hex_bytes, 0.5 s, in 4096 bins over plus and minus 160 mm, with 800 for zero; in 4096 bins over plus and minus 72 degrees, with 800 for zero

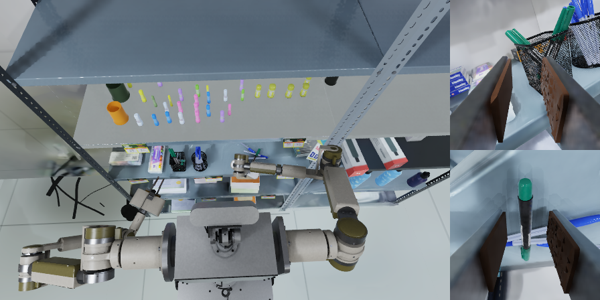R 144 1330 612, 28 81 52, -88 -1 48, 31. L -331 1268 496, 36 1 93, 89 30 -35, 21. Camera 1361, 0 88 47, 100 0 0

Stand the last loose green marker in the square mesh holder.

81E8048848018057FEBF3800800800800800800BD6
